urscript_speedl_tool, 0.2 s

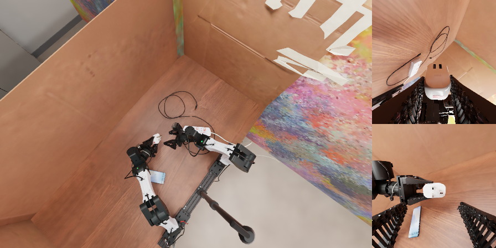R -105 1128 239, -94 33 5, 23 55 80, 96. L -193 1160 226, 42 43 80, -41 -70 59, 44. Camera 1314, 1 96 28, 100 -1 0

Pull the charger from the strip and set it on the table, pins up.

speedl(in_tool([0.006, -0.020, 0.025, 0.04, 0.06, -0.10]), a=5) # right
rq_move(2) # right
speedl(in_tool([-0.001, -0.002, 0.000, 0.00, 0.00, 0.00]), a=5) # left
rq_move(189) # left
